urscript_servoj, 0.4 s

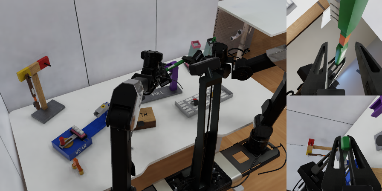R joints 47 79 -47 -23 -29 73, 307 -126 260, 94 29 -17, -5 -39 -92, 10. L joints -47 101 -78 -4 -9 -129, 317 -46 230, 50 -79 -36, 73 15 67, 39. Camera -504 504 922, 68 -36 -65, -48 -88 -1
servoj([0.8235, 1.3732, -0.8272, -0.3973, -0.5088, 1.2711]) # right
rq_move(228) # right
servoj([-0.8252, 1.7709, -1.3584, -0.0710, -0.1556, -2.2509]) # left
rq_move(153) # left

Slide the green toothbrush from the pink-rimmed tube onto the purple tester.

rq_move(255) # right
servoj([-0.8343, 1.7989, -1.3790, -0.0790, -0.1472, -2.2511]) # left
